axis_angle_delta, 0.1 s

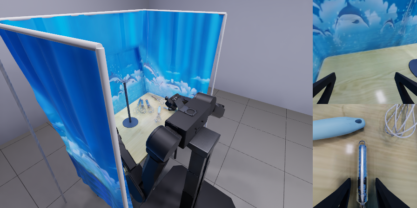R 500 -412 24, 56 -4 -83, 24 -95 21, 40. L 580 238 164, 94 -13 -30, -14 -99 1, 99. Base. Camera -149 565 871, 53 -63 -56, -77 -64 0

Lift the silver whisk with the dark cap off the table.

right position: 0.0 0.0 -0.3; rotation: -0.84 0.54 -0.07 0.1; gripper: 3.9
left position: 0.0 0.0 0.0; rotation: -0.39 0.45 -0.80 0.1
base: 0.0 0.0 0.0
